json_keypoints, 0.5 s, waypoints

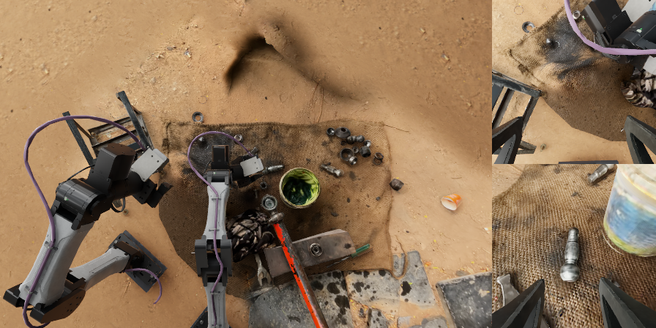R 520 66 80, 68 -43 -60, -54 -84 -1, 46. L 271 238 349, 48 -1 -88, -3 -100 0, 90. Camera 301 -58 1100, 20 16 -97, 63 -77 0
{"right": {"points": [438.9, 117.9, 152.1, 538.0, 94.0, 80.7, 502.2, 38.4, 80.2]}, "left": {"points": [213.5, 239.4, 454.3, 269.1, 183.3, 348.7, 272.2, 292.9, 349.0]}}

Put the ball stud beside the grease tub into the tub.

{"right": {"points": [447.9, 114.8, 133.6, 546.5, 85.8, 63.7, 509.8, 32.1, 64.4]}}
